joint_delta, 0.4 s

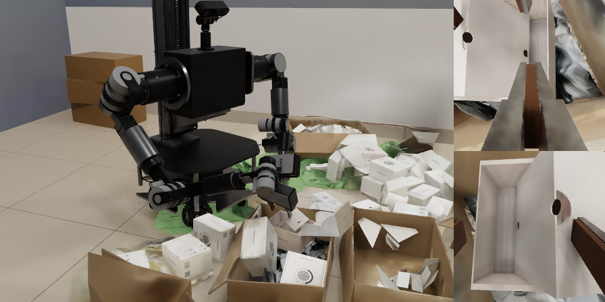R joints 138 -91 -109 -65 48 105 -64, 547 -98 212, -13 52 -84, 99 10 -9, 66. L joints -106 -104 157 -102 -3 88 18, 494 -35 231, 28 -47 -84, -96 -8 -28, 0. Torso joints 40. Base. Camera 1302 -1250 947, -62 70 -34, 75 66 0

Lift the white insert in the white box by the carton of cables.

R500500500500500500500501 L483493453526439500515559 B500500500
